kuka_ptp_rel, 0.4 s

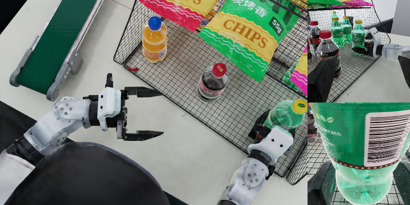R joints -22 -4 -13 41 1 -20 3, 385 -203 39, 98 -9 -15, -10 -100 -1, 59. L joints 9 29 -7 -25 -27 2 -45, 224 42 168, 50 -87 0, -87 -50 2, 74. Camera 78 -31 741, 27 15 -95, 49 -87 0

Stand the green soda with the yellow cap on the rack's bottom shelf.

R: PTP_REL {A1 -0.45, A2 0.01, A3 -0.04, A4 1.25, A5 0.00, A6 -1.88, A7 0.25}
R: GRIP(25.0)
L: PTP_REL {A1 0.10, A2 -0.46, A3 -0.09, A4 0.60, A5 0.02, A6 -0.88, A7 -0.30}
L: GRIP(75.0)
